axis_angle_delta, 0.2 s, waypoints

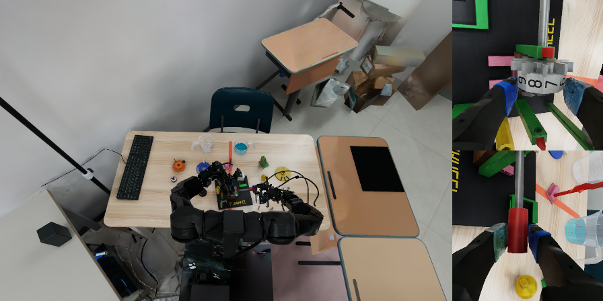R 280 -124 88, 41 74 -53, 69 13 71, 18. L 260 -11 92, -21 -40 -89, -93 -19 30, 43. Camera -172 31 1268, 50 0 -87, 3 -100 2

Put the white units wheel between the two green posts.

right position: 0.0 0.0 0.0; rotation: -0.76 0.19 -0.62 0.5; gripper: 0.0
left position: 0.0 -0.1 0.0; rotation: -0.83 -0.06 0.56 0.2; gripper: 5.3
